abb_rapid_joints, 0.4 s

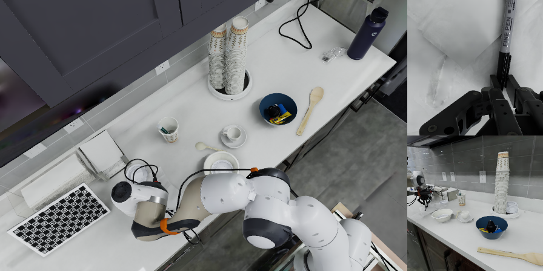R joints 19 42 19 -89 -17 129 -14, 580 406 14, 1 1 -100, -86 52 -1, 15. Camera 202 323 1241, 36 -25 -90, -63 -77 -5
MoveAbsJ [19.1,41.8,19.4,-88.9,-16.8,128.8,-14.0], vmax, fine, tool0;
g_MoveTo 14.6;

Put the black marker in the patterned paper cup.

MoveAbsJ [16.9,38.7,21.1,-90.6,-14.8,128.3,-16.3], vmax, fine, tool0;
g_MoveTo 0.0;
